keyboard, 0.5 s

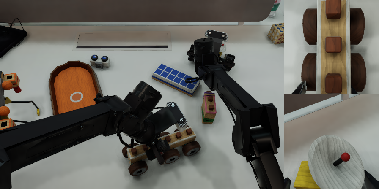R 260 679 721, 40 40 82, 90 -1 -43, 87. L 39 637 326, 45 87 18, 37 0 -93, 48. Camera 698, -1 79 61, 100 2 0

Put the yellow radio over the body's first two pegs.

R> a1 f1 x40
